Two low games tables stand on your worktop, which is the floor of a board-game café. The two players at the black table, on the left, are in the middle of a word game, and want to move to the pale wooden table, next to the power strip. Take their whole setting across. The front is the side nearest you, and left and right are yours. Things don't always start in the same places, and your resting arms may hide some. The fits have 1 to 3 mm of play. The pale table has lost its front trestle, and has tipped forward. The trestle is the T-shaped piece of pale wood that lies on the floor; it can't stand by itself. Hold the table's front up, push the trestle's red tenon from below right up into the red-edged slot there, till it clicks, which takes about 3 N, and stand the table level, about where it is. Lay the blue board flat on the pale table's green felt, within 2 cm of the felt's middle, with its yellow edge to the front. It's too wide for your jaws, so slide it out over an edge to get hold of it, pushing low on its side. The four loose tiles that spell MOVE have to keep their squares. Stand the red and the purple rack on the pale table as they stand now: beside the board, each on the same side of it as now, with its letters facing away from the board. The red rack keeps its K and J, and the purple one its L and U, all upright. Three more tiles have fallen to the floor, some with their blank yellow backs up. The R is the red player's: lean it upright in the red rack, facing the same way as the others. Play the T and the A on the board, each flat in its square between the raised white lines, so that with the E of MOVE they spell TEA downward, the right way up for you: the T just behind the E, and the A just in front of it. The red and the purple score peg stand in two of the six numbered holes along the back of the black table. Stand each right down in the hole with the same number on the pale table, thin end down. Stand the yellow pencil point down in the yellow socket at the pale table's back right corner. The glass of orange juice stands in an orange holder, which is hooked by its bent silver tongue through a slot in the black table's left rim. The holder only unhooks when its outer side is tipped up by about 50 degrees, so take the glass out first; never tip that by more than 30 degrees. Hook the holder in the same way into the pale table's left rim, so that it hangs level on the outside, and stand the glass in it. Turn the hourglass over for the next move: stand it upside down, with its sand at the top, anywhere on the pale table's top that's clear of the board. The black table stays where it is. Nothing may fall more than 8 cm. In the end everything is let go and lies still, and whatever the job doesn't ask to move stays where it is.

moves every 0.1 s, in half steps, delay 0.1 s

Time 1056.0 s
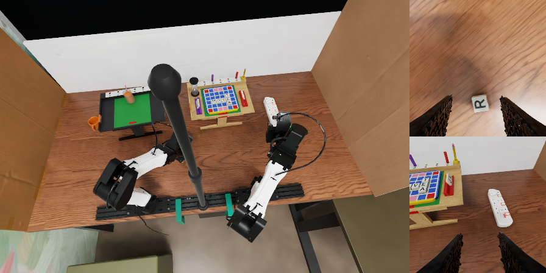C562 R575691370502542591600499498037 L470740362511587547575524438049

L510476523500564564500
L508474521498564562500
L508472523496566560500
L508468523494566560500
L510468521492566558500
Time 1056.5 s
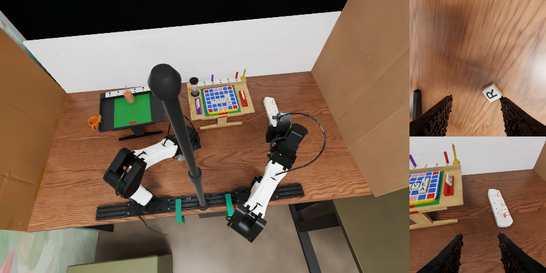C562 R575691370502542591600499498037 L470739362492592539528540413049

L512466521490566557500
L510470521486566555500
L510472519484564555500
L507490515485550545500
L507506513486538535500
